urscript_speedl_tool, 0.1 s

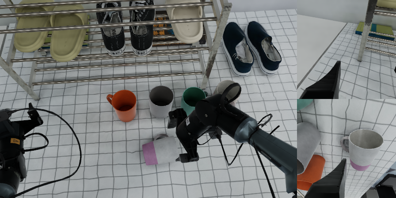R 76 718 235, -31 95 -4, 21 3 -98, 99. L -402 665 305, -36 40 85, 92 0 39, 99. Camera 837, -1 88 47, 100 1 0

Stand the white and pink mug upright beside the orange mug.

speedl(in_tool([0.007, -0.002, 0.122, 0.01, 0.02, 0.03]), a=5) # right
rq_move(0) # right
speedl(in_tool([0.000, 0.000, 0.000, 0.00, 0.00, 0.00]), a=5) # left
rq_move(0) # left
